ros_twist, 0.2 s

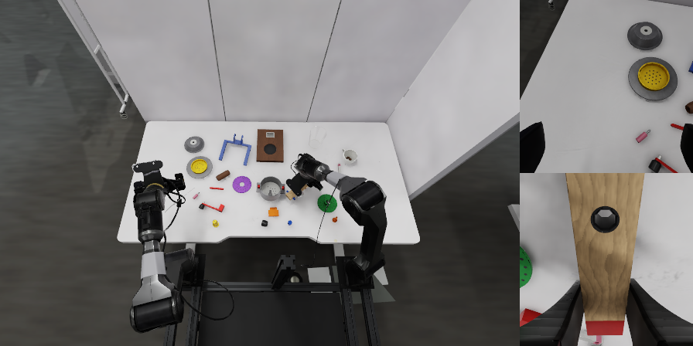R 349 -158 54, 19 -24 -95, 79 61 0, 30. L 239 372 249, 65 19 -74, 26 -96 -2, 99. Camera -151 46 1043, 47 0 -88, 2 -100 1

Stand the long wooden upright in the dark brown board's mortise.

right_twist: {linear: {x: 0.044, y: 0.148, z: 0.183}, angular: {x: 0.85, y: -0.38, z: -0.11}}
right_gripper: {position: 0.000}
left_twist: {linear: {x: 0.000, y: 0.000, z: 0.000}, angular: {x: 0.00, y: 0.00, z: 0.00}}
left_gripper: {position: 0.099}
